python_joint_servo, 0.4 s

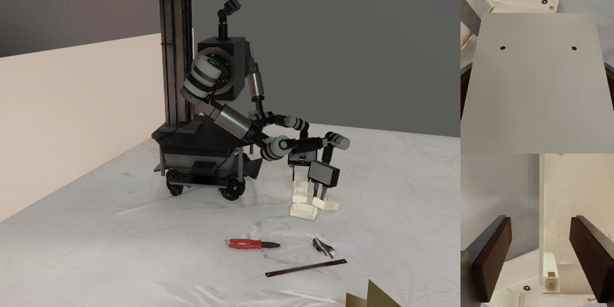R joints 146 -98 -133 -42 28 101 -15, 556 -165 56, -12 -12 -99, 74 -67 -1, 36. L joints -103 -99 148 -84 -31 60 36, 471 -66 104, 0 -71 -70, -100 0 0, 67. Torso joints 34. Base. Camera 486 -2043 947, -17 92 -34, 98 18 0
right.servo_j([2.546, -1.705, -2.317, -0.730, 0.497, 1.765, -0.254])
right.gripper.move(0.036)
left.servo_j([-1.792, -1.730, 2.576, -1.473, -0.542, 1.051, 0.625])
left.gripper.move(0.067)
torso.move(0.034)
base.move(0.000, 0.000, 0.000)

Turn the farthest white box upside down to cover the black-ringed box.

right.servo_j([2.546, -1.705, -2.317, -0.730, 0.497, 1.765, -0.257])
left.servo_j([-1.780, -1.748, 2.569, -1.368, -0.557, 0.973, 0.689])
left.gripper.move(0.052)
